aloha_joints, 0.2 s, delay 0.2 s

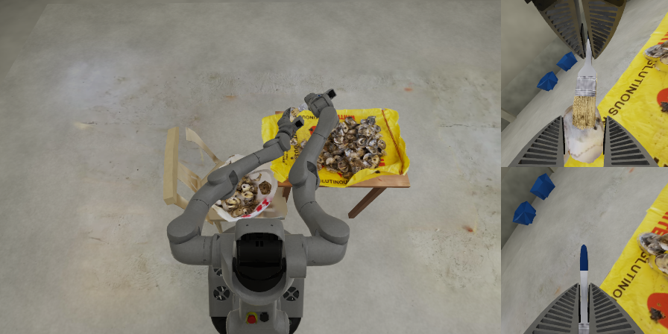R joints 8 18 39 -72 30 -58 -53, 822 -290 160, 69 -7 -72, -62 -56 -54, 12. L joints -9 -7 71 -54 -28 40 21, 779 -195 106, 86 -27 -42, -49 -63 -60, 58. Camera -153 11 1285, 46 1 -89, 1 -100 -1
[-0.159, -0.122, 1.246, -0.950, -0.495, 0.700, 0.370, 0.48, 0.132, 0.313, 0.685, -1.258, 0.532, -1.010, -0.920, 0.10]

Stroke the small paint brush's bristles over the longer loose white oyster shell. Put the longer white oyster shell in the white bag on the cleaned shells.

[-0.159, -0.122, 1.246, -0.950, -0.495, 0.700, 0.370, 0.39, 0.112, 0.333, 0.679, -1.284, 0.537, -1.024, -0.926, 0.05]
